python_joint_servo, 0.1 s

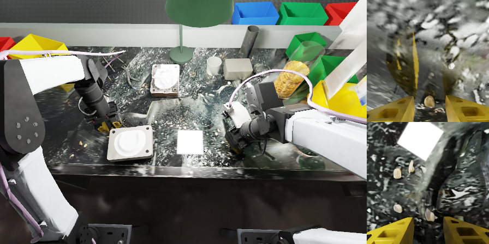R joints 13 89 47 -29 -7 -19, 302 -159 36, 28 20 -94, 55 -83 -1, 26. L joints 4 121 84 -65 4 -20, 336 265 13, -20 -8 -98, 42 -91 -1, 26. Camera 56 -1 559, 49 2 -87, 3 -100 -1
right.servo_j([0.223, 1.559, 0.818, -0.498, -0.130, -0.335])
right.gripper.move(0.026)
left.servo_j([0.074, 2.108, 1.465, -1.137, 0.065, -0.353])
left.gripper.move(0.026)

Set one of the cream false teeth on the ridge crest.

right.servo_j([0.223, 1.559, 0.818, -0.498, -0.129, -0.335])
left.gripper.move(0.023)
